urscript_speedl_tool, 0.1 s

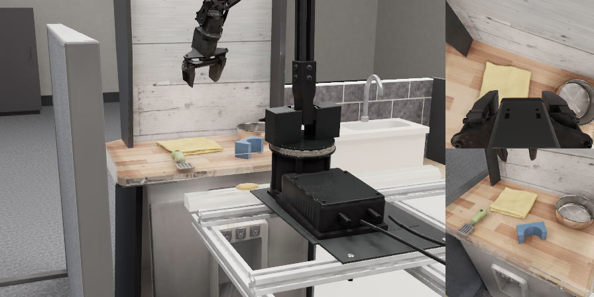R -42 127 1054, -18 90 39, 80 -9 59, 51. Camera 273, 0 25 97, 100 0 0

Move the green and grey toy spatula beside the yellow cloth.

speedl(in_tool([-0.033, -0.030, 0.020, 0.06, -0.13, 0.11]), a=5)
rq_move(37)
